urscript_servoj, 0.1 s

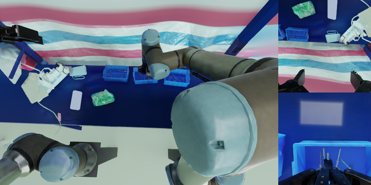R joints 105 -69 113 -135 -90 12, 476 -31 25, 0 0 -100, -8 100 0, 1. L joints 73 -127 111 -103 -83 -16, 369 364 433, 49 0 -87, -2 100 -2, 88. Camera 74 -5 768, 36 4 -93, 3 -100 -3
servoj([1.8390, -1.2034, 1.9777, -2.3542, -1.5787, 0.2045]) # right
rq_move(251) # right
servoj([1.2720, -2.2220, 1.9412, -1.7972, -1.4402, -0.2747]) # left
rq_move(0) # left

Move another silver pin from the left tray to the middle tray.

servoj([1.8398, -1.1921, 1.9810, -2.3674, -1.5784, 0.2029]) # right
rq_move(207) # right
